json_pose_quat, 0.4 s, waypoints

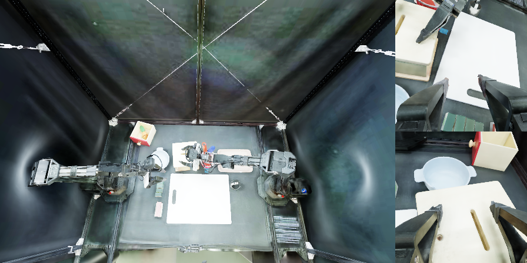R 152 88 129, 20 89 -41, 98 -14 17, 62. L 30 172 163, 4 -84 -54, -93 -23 30, 39. Camera -167 5 1145, 42 -1 -91, 2 -100 2
{"right": {"position": [0.152, 0.088, 0.129], "rotation": [0.296, -0.603, -0.587, -0.453], "gripper": 0.062}, "left": {"position": [0.030, 0.172, 0.163], "rotation": [0.389, 0.731, -0.484, 0.283], "gripper": 0.039}}

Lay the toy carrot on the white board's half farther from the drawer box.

{"left": {"position": [0.105, 0.217, 0.165], "rotation": [0.222, 0.663, -0.607, 0.377], "gripper": 0.038}}
